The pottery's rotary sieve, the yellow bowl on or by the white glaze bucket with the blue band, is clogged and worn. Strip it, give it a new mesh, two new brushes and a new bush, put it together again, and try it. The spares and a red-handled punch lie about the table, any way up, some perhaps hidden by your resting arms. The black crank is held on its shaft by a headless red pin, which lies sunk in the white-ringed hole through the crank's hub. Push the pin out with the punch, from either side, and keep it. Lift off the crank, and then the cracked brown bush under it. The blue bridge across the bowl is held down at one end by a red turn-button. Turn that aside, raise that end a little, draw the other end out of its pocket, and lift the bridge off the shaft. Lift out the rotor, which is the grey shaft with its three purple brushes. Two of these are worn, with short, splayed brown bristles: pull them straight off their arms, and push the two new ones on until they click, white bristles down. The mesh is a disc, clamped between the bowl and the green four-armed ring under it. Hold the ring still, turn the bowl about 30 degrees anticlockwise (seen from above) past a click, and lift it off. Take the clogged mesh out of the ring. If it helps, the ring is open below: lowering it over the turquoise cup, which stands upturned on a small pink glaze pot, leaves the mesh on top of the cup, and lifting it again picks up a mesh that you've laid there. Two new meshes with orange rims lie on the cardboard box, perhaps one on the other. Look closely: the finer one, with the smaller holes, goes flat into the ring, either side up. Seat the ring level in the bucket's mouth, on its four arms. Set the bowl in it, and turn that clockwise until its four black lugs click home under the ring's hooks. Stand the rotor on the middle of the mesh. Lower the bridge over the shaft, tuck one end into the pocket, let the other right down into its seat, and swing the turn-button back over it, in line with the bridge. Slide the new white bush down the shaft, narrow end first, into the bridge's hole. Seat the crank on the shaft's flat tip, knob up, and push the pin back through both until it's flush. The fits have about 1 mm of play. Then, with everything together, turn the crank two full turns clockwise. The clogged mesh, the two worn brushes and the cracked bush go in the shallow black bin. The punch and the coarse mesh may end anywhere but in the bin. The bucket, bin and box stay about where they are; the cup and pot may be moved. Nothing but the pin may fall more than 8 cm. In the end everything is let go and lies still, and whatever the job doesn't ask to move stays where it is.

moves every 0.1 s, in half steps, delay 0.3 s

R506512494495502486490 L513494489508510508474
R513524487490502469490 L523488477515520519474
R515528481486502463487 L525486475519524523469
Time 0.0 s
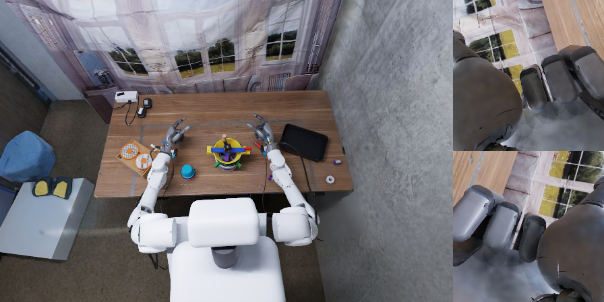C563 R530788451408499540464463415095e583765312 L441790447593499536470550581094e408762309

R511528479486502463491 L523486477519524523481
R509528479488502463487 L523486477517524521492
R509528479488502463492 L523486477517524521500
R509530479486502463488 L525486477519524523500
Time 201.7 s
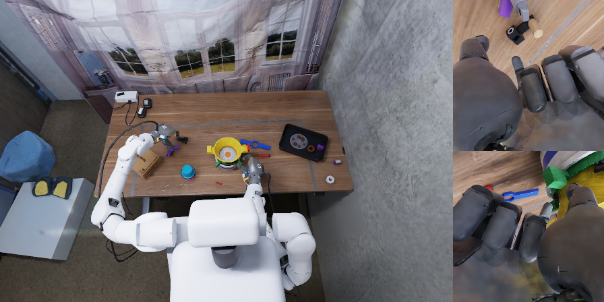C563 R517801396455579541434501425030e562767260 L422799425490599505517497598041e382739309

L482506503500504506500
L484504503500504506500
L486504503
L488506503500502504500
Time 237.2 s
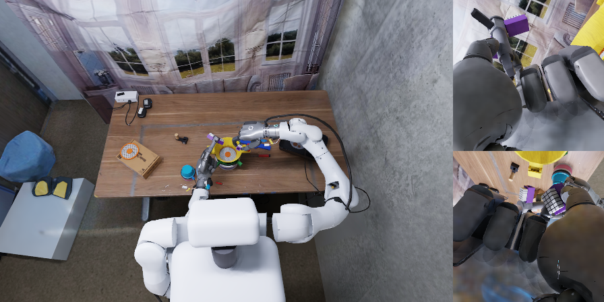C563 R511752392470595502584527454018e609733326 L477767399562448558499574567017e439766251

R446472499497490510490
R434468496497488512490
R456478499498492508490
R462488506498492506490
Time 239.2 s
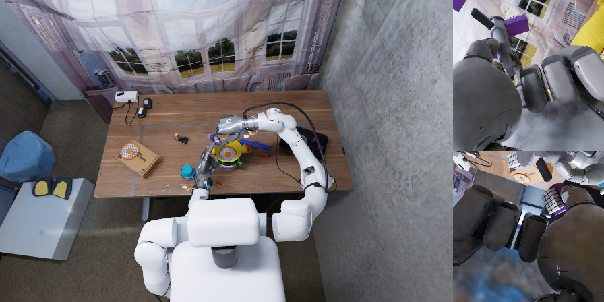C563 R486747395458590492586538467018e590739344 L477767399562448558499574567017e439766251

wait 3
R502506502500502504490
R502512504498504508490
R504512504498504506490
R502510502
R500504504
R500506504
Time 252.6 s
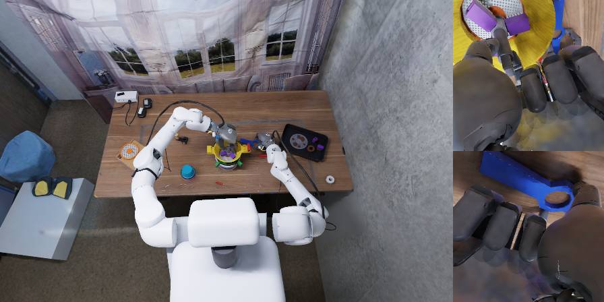C563 R542829438480598506472500404047e589760316 L499792411492599512595504530017e419725356

L500502500500500500517
hold
hold
hold
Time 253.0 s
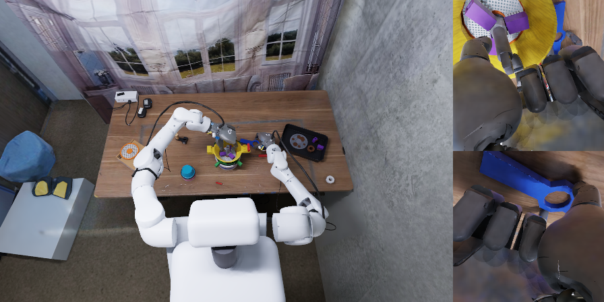C563 R541829438480598506472500404047e589760316 L498794411491599512595504530034e419724356

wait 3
R502490500
R502480500
R500482502
R498484502 Le494484504
R498486500 Le492482506
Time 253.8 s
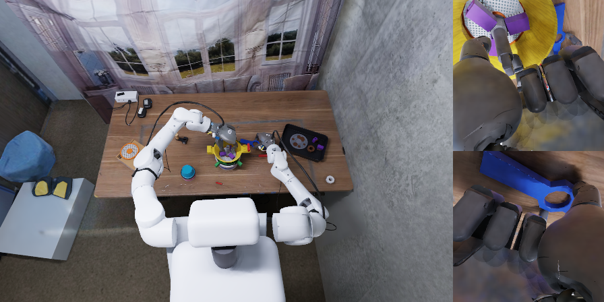C563 R542828438480598506472500404047e590759316 L498794411491599512595505530035e419724357

R500482502 L494500502
R500482502
R500482502
R498482502
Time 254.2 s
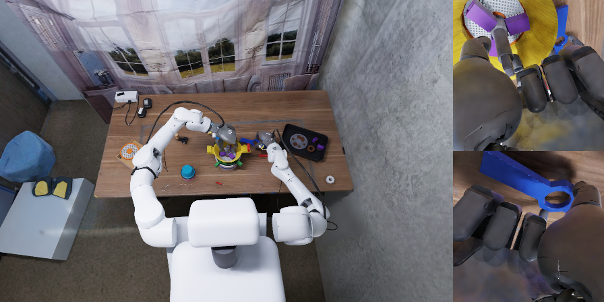C563 R542825438480598506472500404047e591759316 L498794411491599512595505531035e418723357

R500488502
R500494502
Le496488504
Le496488504
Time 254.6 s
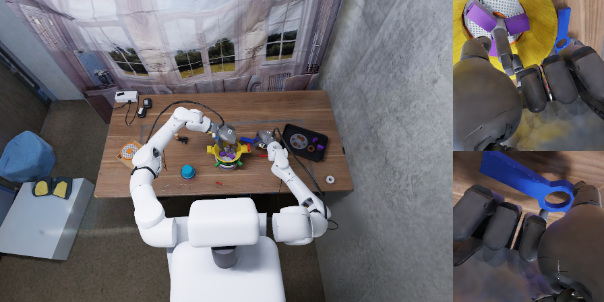C563 R542822438480598506472500404047e591758316 L498794411491599512595505530035e418722357

L496502500
hold
hold
hold
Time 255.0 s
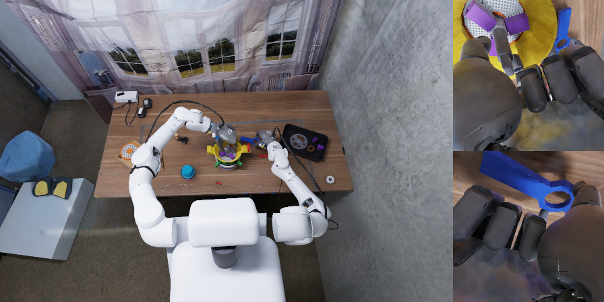C563 R542822438480598506472500404047e592758316 L498794412491599512595505530035e418721357

hold
hold
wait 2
L502472498
L502444496
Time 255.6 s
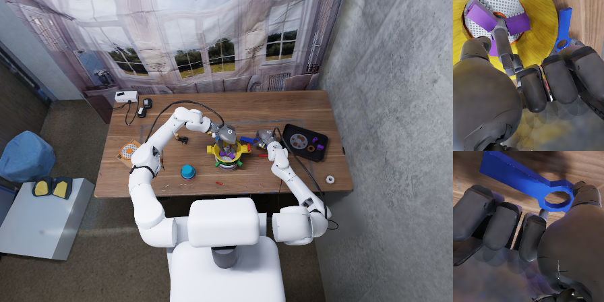C563 R542822438480598506472500404047e592758316 L498794411491599512595505531035e417721357

R492454496502498498490 L492426496500498500500
R485410489504494496490 L484422493500494498500
R480396493506494498490 L465440486500490498520
R484414491504494498490 L451458477498486496520
R486426491504494498490 L442470471496484496510
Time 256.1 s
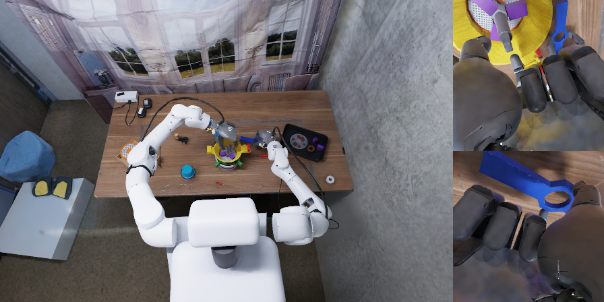C563 R541817437481598506473500404047e593757316 L498783409492599510595505532035e413718356

R492448500 L459484478498490498500
R492448498 L459492476498490498500
R490440493502498498490 L454490467494486496500
R486420495506494498490 L438492462494482496500
